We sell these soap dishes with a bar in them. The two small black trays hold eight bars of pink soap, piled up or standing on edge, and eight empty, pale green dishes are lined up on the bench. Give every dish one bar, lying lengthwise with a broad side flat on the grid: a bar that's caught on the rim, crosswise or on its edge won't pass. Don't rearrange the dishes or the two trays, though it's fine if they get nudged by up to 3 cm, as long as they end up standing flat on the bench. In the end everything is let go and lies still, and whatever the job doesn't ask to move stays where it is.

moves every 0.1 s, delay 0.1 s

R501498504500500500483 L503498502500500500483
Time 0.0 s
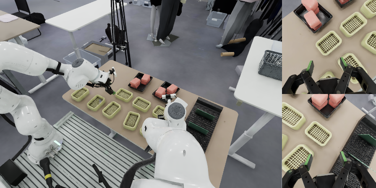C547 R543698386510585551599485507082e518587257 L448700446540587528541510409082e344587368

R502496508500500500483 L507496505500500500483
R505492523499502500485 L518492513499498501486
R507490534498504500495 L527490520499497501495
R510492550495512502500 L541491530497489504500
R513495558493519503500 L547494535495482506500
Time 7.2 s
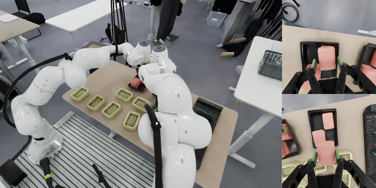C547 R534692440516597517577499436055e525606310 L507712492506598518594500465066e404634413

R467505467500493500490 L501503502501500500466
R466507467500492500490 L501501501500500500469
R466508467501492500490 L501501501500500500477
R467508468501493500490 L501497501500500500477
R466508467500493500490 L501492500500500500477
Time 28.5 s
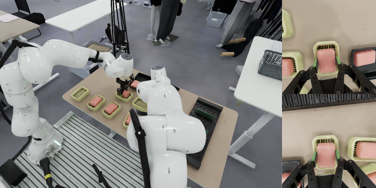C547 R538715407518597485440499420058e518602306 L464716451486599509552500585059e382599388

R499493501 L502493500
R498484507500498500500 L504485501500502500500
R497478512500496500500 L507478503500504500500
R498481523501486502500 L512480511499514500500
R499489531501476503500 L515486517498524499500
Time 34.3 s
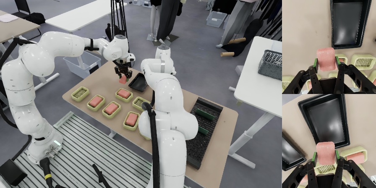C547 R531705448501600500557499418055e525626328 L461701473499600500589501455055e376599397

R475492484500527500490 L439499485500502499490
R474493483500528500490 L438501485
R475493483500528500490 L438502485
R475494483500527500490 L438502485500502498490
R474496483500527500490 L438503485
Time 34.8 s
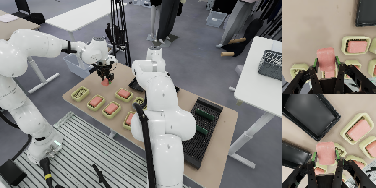C547 R517701440501600499508499400055e518616321 L429701466499600500588501452055e357589382

R474499483501527500490 L438504485501501499490
R474501483501527500490 L439505485501502500490
R478506484500526500490 L440506486
R480510487500524500490 L439507486500501499490
R487515492500518500490 L445510487
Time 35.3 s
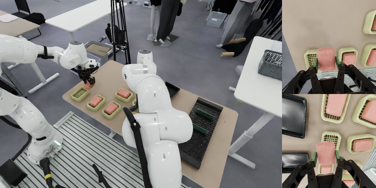C547 R504702431501600498459499409055e513609314 L396703458499600500587501450055e340587366

R491518494501513500490 L452511488501501499490
R498514497501507500490 L471512493
R500510499 L485512496
R500503499 L497507499
L499503500
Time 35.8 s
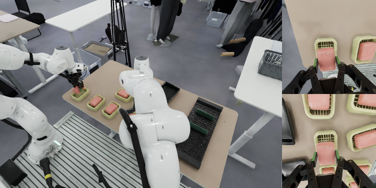C547 R501709429501600499445500416055e511609314 L379709454500600500586500449055e332588357

L500500500
hold
hold
hold
hold
hold
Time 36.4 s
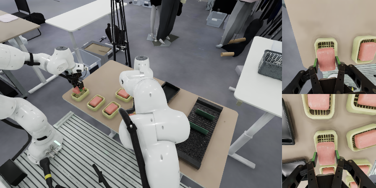C547 R501709429501600499445500416055e511609314 L379709454500600501586500449055e332588358

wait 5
R501506500 L501506500500501500490
R501512499 L501512499500502500490
R501516500 L501517500
R500517501 L500517501
R500511501 L500511502
R500507500 L500507501
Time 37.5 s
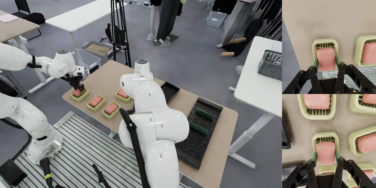C547 R501715429501600499445500416055e510610315 L379715454500600501585500448055e334588361

R500502500500500500514 L500502501500501500514
R500500500500500500511 L500501501500501500510
R500495501500500500511 L500496501500500500510
R500491501 L500491500
R500476495 L497475495
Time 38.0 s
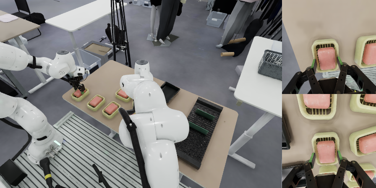C547 R501715429501600499445500417066e510609314 L379715454501600501585500447065e333588360

R501464489 L495463490
R503452473 L489452475
R505452460 L483451464
R505458456499500499516 L481456459500500501517
R505463459499500499516 L482462462500500501517
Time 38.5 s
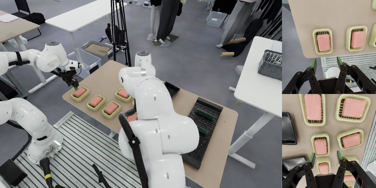C547 R502693417500600499445499416067e513599301 L375694443501600501585499447066e321595341

R504477473500500500514 L488476475499499501515
R503487483500500500505 L493485485499499501506
R502498494 L497495495
L499498498
hold
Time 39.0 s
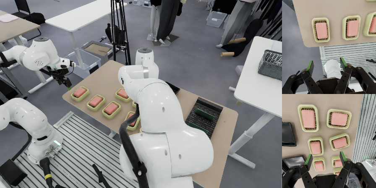C547 R503684406500600499445499416082e515593289 L371684433501600500585500447083e314605327

hold
hold
hold
hold
hold
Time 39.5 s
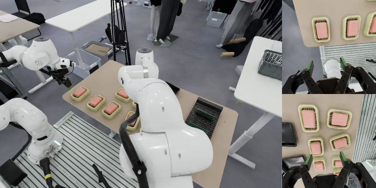C547 R504684406500600499445499416082e515593289 L370684433500600500585500448083e314605327

hold
hold
hold
hold
hold
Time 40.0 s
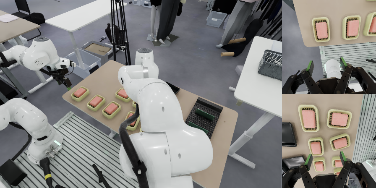C547 R504684406500600499445499416082e515593289 L370684433500600500585500447083e314605327

hold
hold
hold
hold
hold
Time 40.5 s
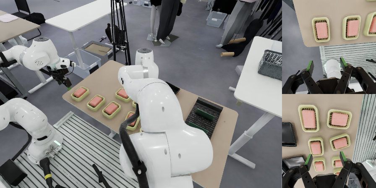C547 R504684406500600498445499416082e515593289 L370684433500600500585500447083e314605327

done
